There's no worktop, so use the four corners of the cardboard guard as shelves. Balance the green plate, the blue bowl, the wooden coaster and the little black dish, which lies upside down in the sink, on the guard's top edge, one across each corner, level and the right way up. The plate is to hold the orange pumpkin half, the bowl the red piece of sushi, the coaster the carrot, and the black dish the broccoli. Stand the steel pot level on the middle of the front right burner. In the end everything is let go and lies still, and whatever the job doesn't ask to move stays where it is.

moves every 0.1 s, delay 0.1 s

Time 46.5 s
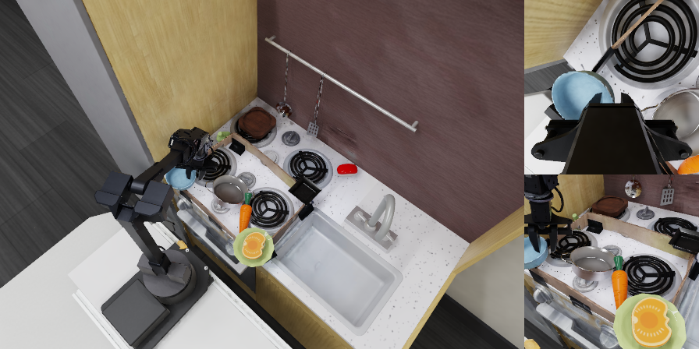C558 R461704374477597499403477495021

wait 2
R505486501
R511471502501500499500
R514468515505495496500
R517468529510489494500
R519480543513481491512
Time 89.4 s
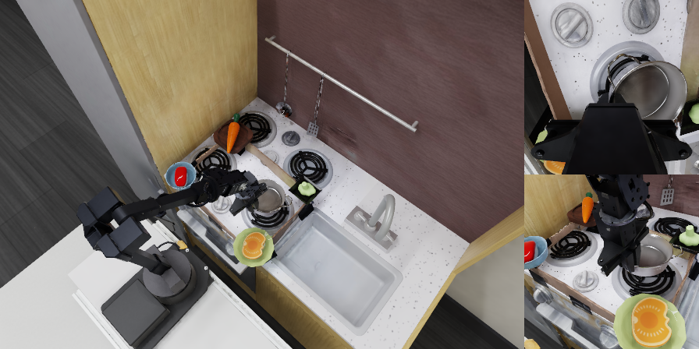C558 R499703351514598511423517439006

R501503496
hold
R501499499
R501499499
R501499499
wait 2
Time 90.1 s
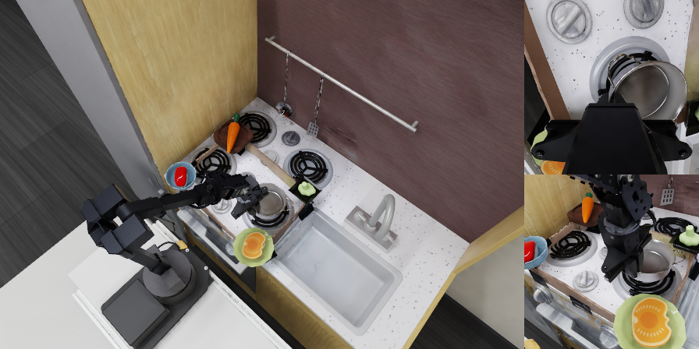C558 R500705350514599510422517439006

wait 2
R500506500
R499513500500501501495
R498513500
R498511500
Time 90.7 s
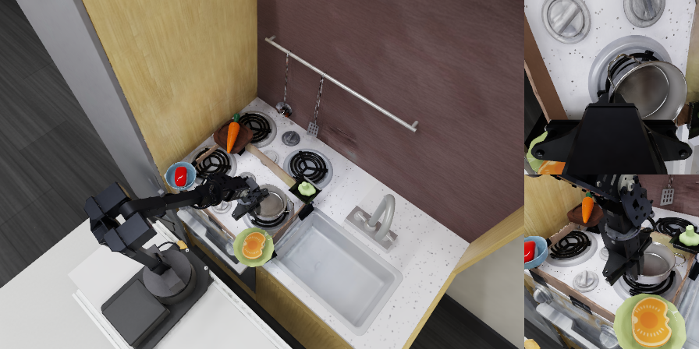C558 R500707350514598510422518440006

R500507500
R500505500
R499502500500500500517
R499502499500500500517
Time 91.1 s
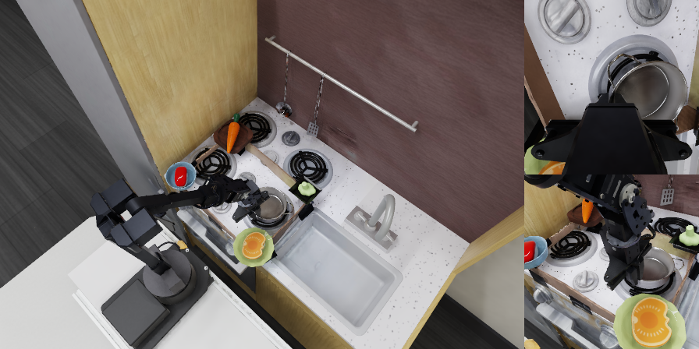C558 R500709350514598510422518440007

R499501500500500501513
hold
hold
hold
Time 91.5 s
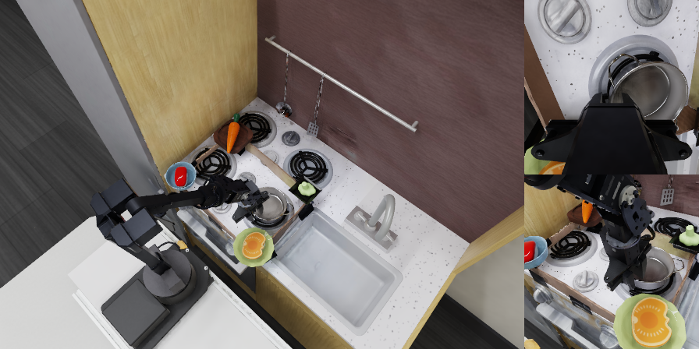C558 R500710350514598510422518440021

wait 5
R500487500500500499500
R499475500501500499500
R497467497501501498535
R497462496502500497535
R493463492502500498522
